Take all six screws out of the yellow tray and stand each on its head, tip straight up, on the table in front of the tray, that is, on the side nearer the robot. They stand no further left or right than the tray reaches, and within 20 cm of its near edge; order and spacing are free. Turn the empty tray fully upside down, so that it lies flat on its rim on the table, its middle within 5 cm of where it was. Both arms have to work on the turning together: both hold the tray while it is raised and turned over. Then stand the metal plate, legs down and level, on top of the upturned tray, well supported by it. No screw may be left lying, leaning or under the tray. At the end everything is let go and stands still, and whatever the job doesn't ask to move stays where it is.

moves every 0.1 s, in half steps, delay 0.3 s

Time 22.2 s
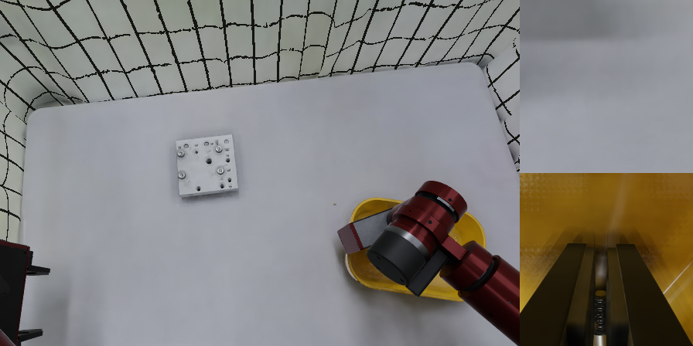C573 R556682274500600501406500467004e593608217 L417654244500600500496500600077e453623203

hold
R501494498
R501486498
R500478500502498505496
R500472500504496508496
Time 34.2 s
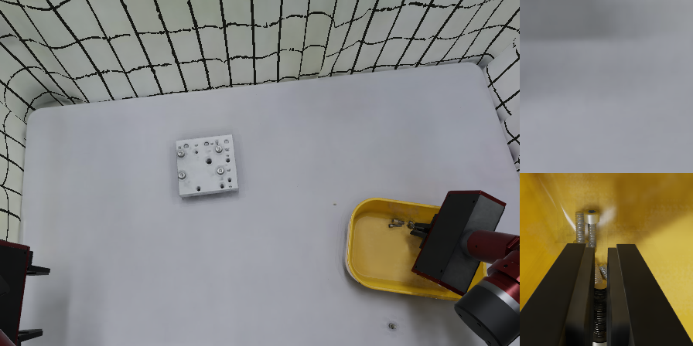C573 R578671273497596529457525413005e609634201 L417654244500600500496500600077e453623203

R503462458556456480496
R503468435558456470496
R500474419559456462496
R496490407556460448496
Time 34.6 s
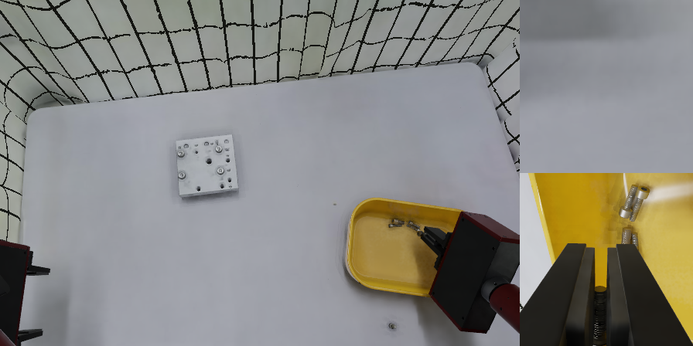C573 R578661270491577563486561422004e622644185 L417654244500600500496500600077e453623203

R494502402553466438496
R488520412547474430496e542494445
R485532424544480422496e512498462
R482540440536486421496
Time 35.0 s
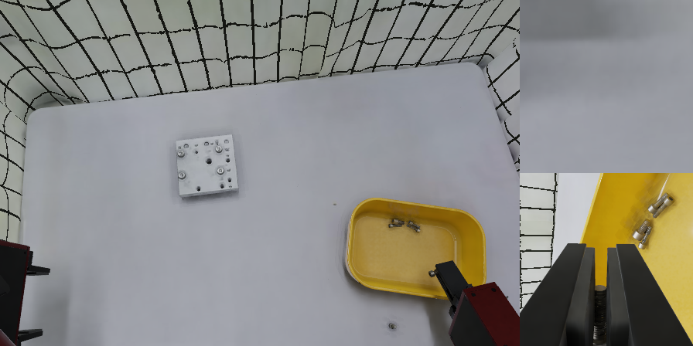C573 R577654252488542590536586464004e641647166 L417654244500600500496500600077e453623203

R481544453534492421496
R480542467532494426496
R481542476528496429496
R485538484524500436496
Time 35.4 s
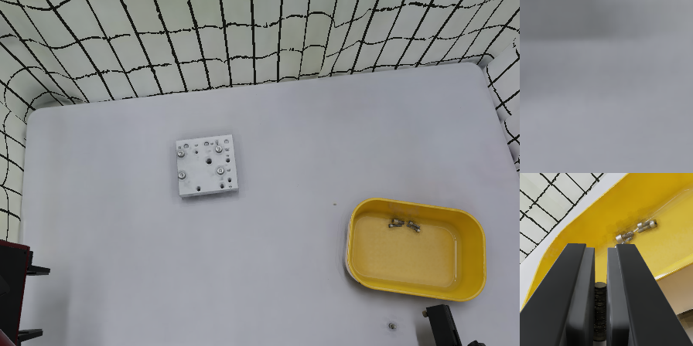C573 R574662239497518598583556492004e642647160 L417654244500600500496500600077e453623203

R484534486519502443496
R486524491515500461496
R489514494509500476496
R496506499504500489496
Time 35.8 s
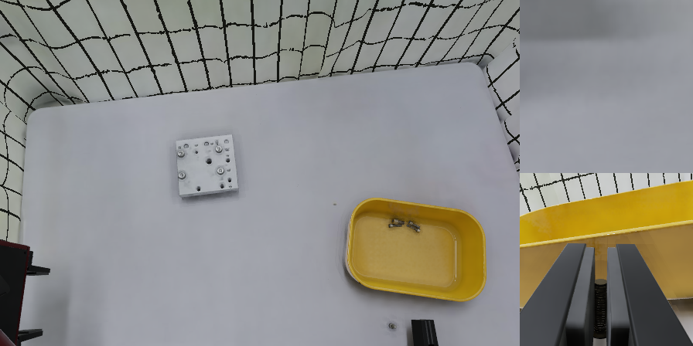C573 R572669235500502600599516499005e635648161 L417654244500600500496500600077e453623203

hold
hold
hold
R500512500494500500496
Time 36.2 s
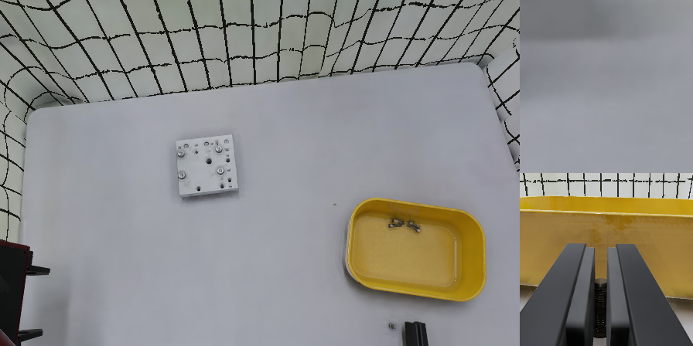C573 R570672234500497600600500500005e631648162 L417654244500600500496500600077e453623203

R500524500489500500496
R501522498494500500496
R501518498
R500514500
R500508500
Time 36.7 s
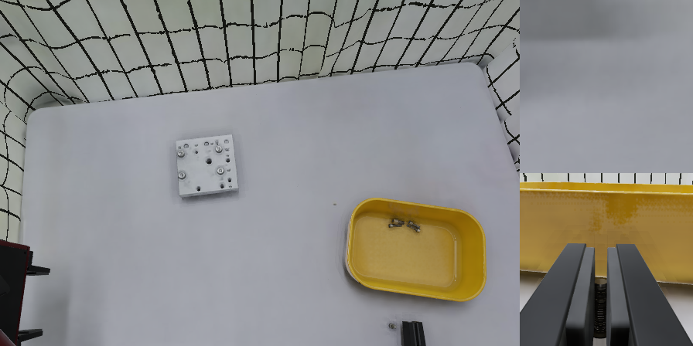C573 R570675234500501600600500500005e631648161 L417654244500600500496500600077e453623203

R500504500500500500514
R500502500500500500509
hold
hold
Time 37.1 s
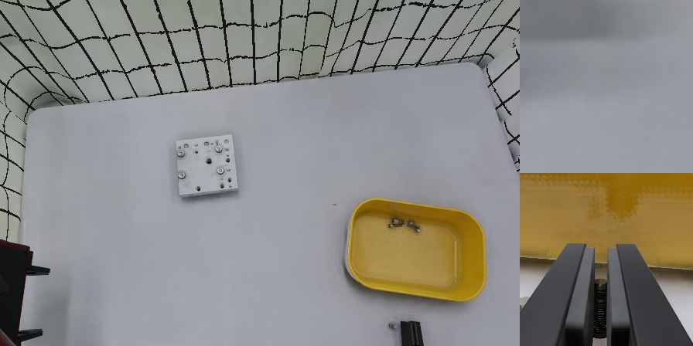C573 R570677234500501600600500500008e630648161 L417654244500600500496500600077e453623203

hold
hold
R498492499
R499486497
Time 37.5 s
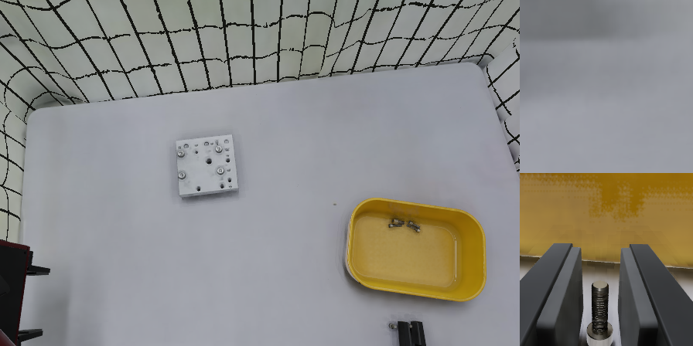C573 R570678234500501600600500500014e630648161 L417654244500600500496500600077e453623203

R501466496500502506500
R503448497498502512500
R504450501494502540500
R506460507493504566500
R507468511492504580500
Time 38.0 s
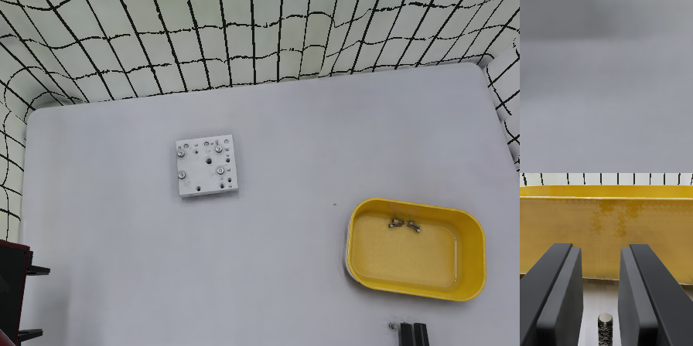C573 R570672233501501600600503499014e632648161 L417654244500600500496500600077e453623203

R506476513488506589500
R508478514487508591500
R508478514487508591500
R508478514487510593505
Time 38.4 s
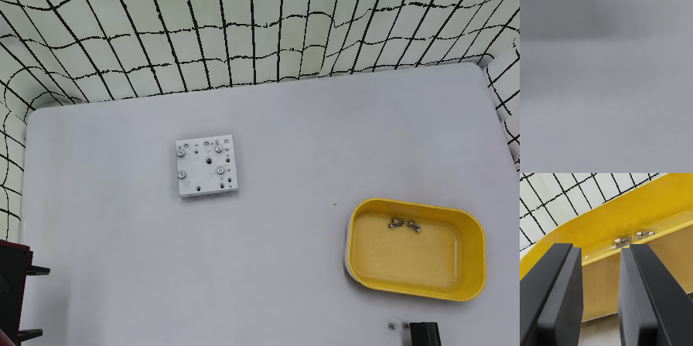C573 R571664235501508600585553495014e636648160 L417654244500600500496500600077e453623203

R508478514485510593505
R507480515484512590500e515498478
R509482516481514591500e513496475
R508484518479514592500
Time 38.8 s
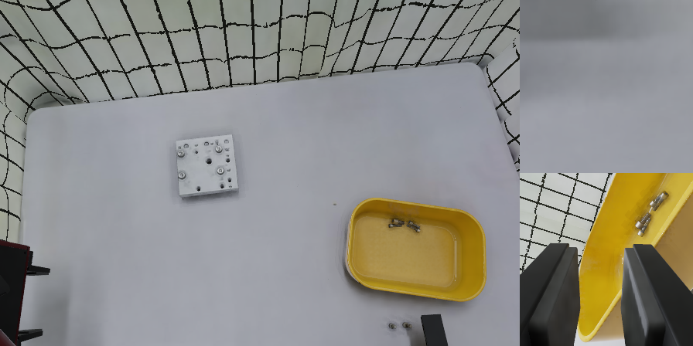C573 R572659238497519598519596482018e640647158 L417654244500600500496500600077e453623203

R509486521479514590500
R509488521476516589505
R509490522472516586505
R509492527469518584500
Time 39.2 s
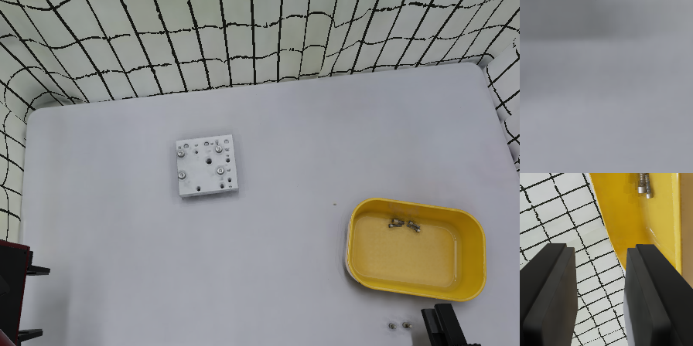C573 R572656242490529595459586470018e642647155 L417654244500600500496500600077e453623203

R510494529464518585500e492498469
R510498531461520583505e476500472
R511504534454522579505
R510508538447526574500
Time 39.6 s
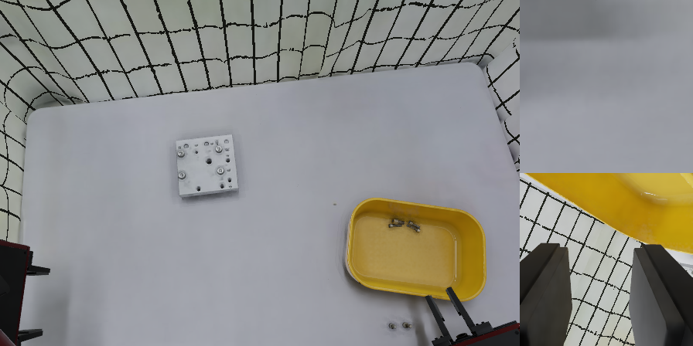C573 R573654247479540589413533464023e644646152 L417654244500600500496500600077e453623203

R510510542445530569500
R509510546439536561506e410510558
R509514546436540553506e392502579
R501512543437550545500
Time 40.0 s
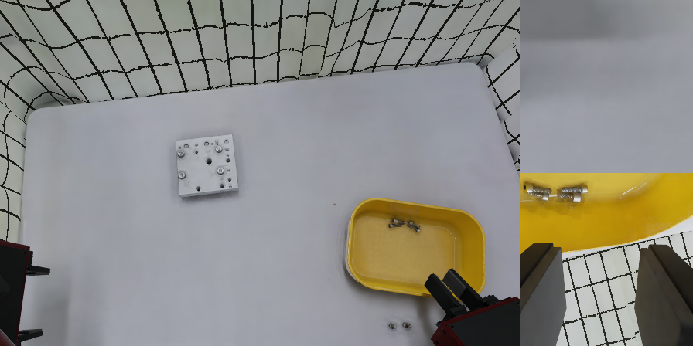C573 R575657254466556576407468482027e636647153 L417654244500600500496500600077e453623203

R504514540434556533500
R501510537438562524511
R503510533441568516511
R502508529447572510500
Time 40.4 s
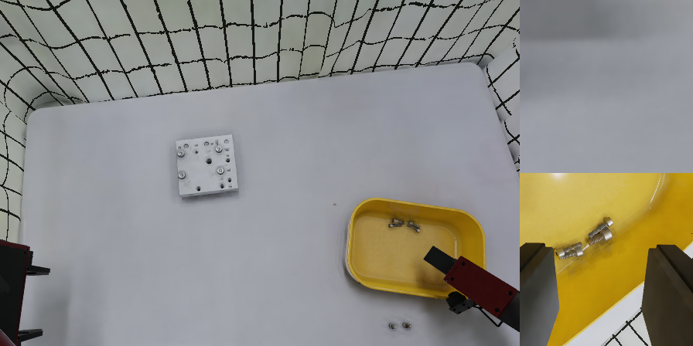C573 R579663262467579551432443545033e615645172 L417654244500600500496500600077e453623203

R504506525450574503500
R503506520456574499500
R504504518460576494500
R503504514465572491500
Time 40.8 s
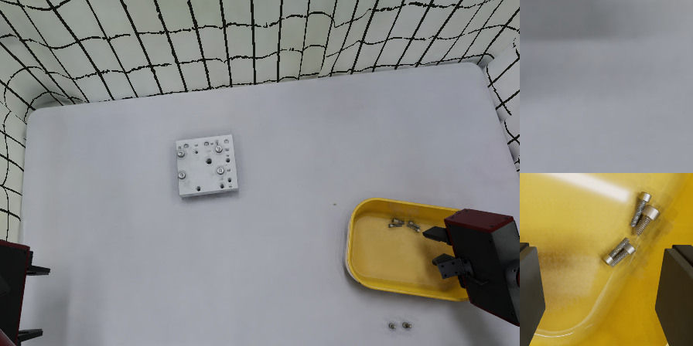C573 R580666267481593530470465589044e602638190 L417654244500600500496500600077e453623203

R503502514472564490500
R503502510479546492500e508466548
R501500509487528495500e515478535
R508500507495512496500
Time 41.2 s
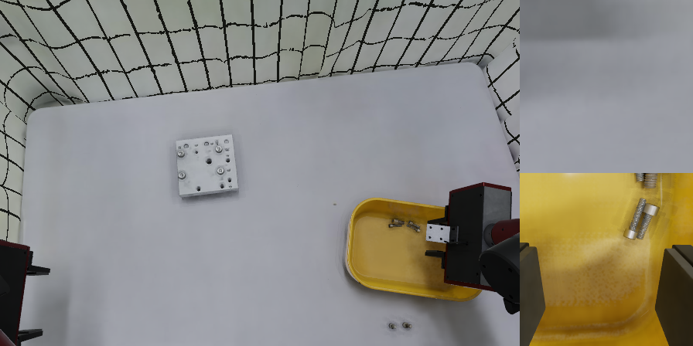C573 R582668270496600508524493597044e596627204 L417654244500600500496500600077e453623203

R503498503
hold
hold
R504510501500502500485
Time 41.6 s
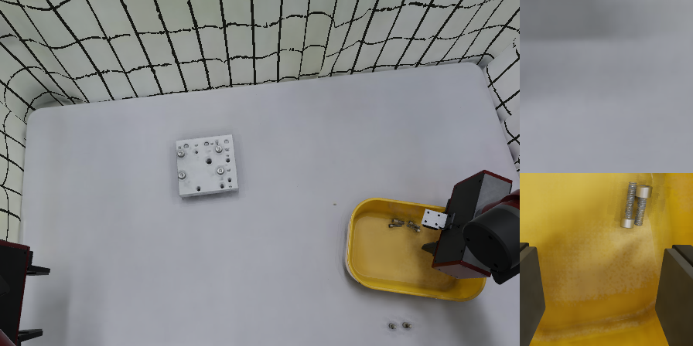C573 R582668272500600500541500591044e597622211 L417654244500600500496500600077e453623203

R510518502500504500485
R518534504500508500478
R521546506500510500482
R518546503498508499493
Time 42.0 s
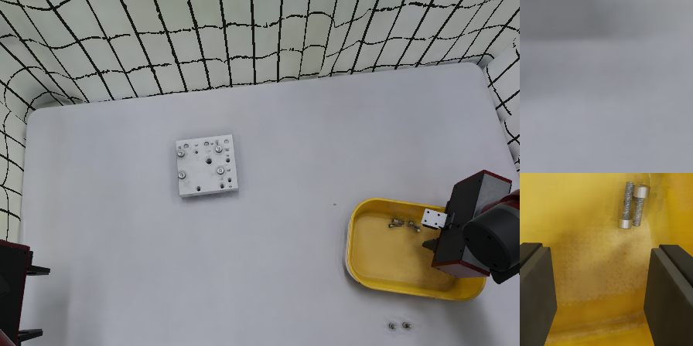C573 R583670272500600500541500591033e598623210 L417654244500600500496500600077e453623203

R513540500e522514499
R506526500e520510499
R506516500
R503510499
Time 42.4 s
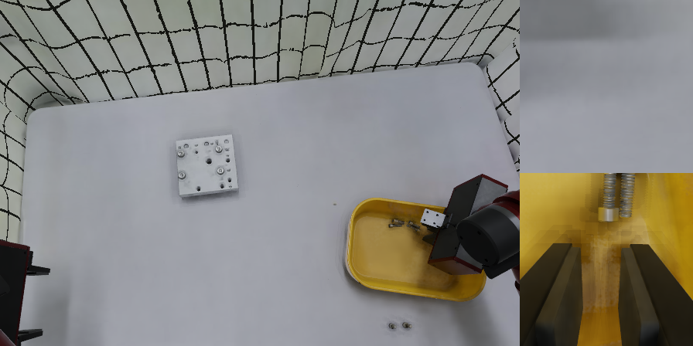C573 R586678273500600500546500589014e600625209 L417654244500600500496500600077e453623203

R501510498
R495506502
R489502507
R486500508
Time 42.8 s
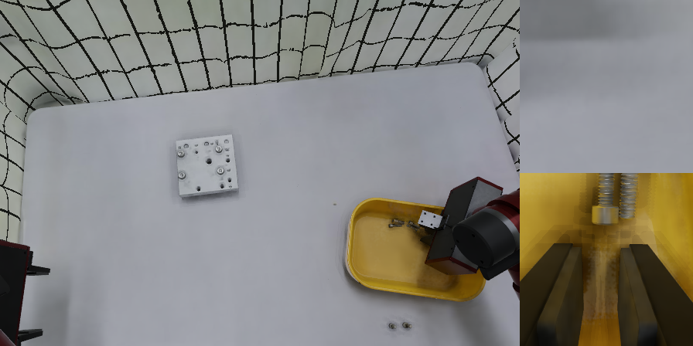C573 R586681273500600500546500589014e602626209 L417654244500600500496500600077e453623203

R485500507
R490500505
hold
R500500500500502500493
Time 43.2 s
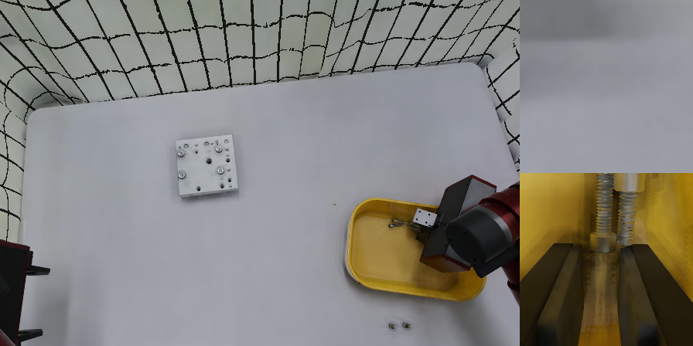C573 R584682274500600500546500589014e602625210 L417654244500600500496500600077e453623203

R500500500500502500493
hold
hold
hold
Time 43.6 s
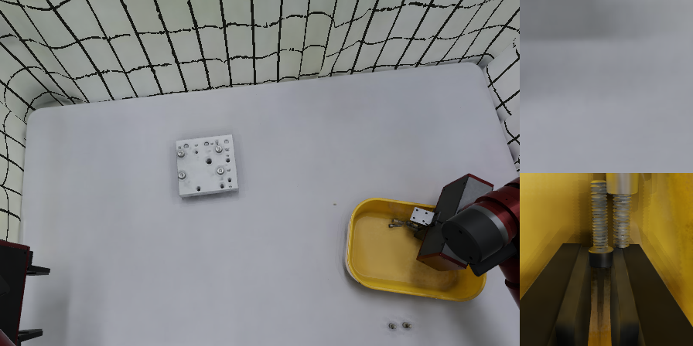C573 R584682275500600500547500588007e601625211 L417654244500600500496500600077e453623203

R502500494
R502500488
R504500478
R506500472
R505502476
R504502484
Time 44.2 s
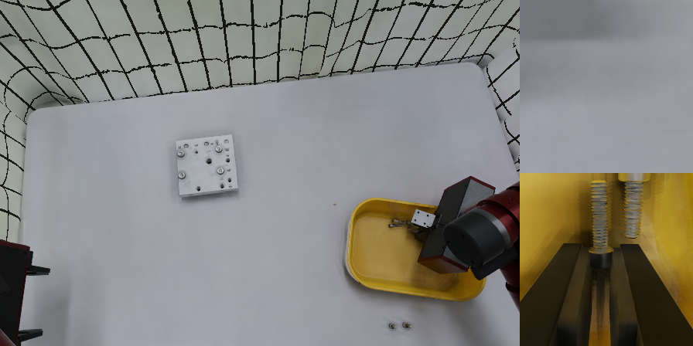C573 R584682273500600500547500588007e601626209 L417654244500600500496500600077e453623203

R501500492500500500508e510508495
R501500498500500500508e513504500
R504502501
hold
